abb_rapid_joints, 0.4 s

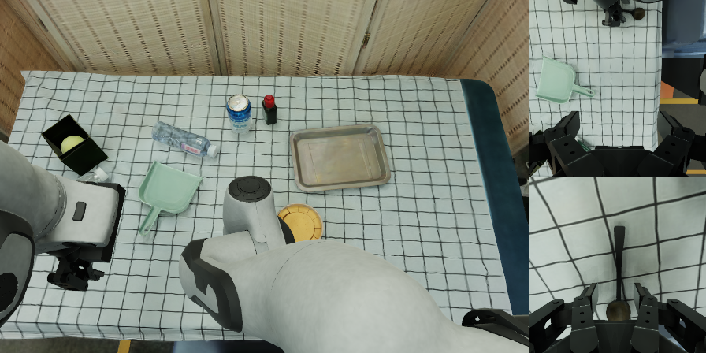R joints 31 20 5 -136 21 141 -14, 326 45 26, -33 7 -94, -21 -98 0, 41. L joints 0 -41 -1 -153 -1 113 45, 337 246 315, 2 -1 -100, -100 0 -2, 85. Camera 233 -17 858, 39 3 -92, 6 -100 -1
T_ROB_R: MoveAbsJ [31.5,20.3,5.3,-136.5,20.6,141.4,-13.8], vmax, fine, tool0;
T_ROB_R: g_MoveTo 40.9;
T_ROB_L: MoveAbsJ [-0.1,-40.6,-0.5,-152.6,-0.7,113.0,45.0], vmax, fine, tool0;
T_ROB_L: g_MoveTo 84.9;

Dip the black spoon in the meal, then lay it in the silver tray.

T_ROB_R: MoveAbsJ [31.2,22.5,5.3,-135.4,21.0,142.3,-14.5], vmax, fine, tool0;
T_ROB_R: g_MoveTo 41.3;
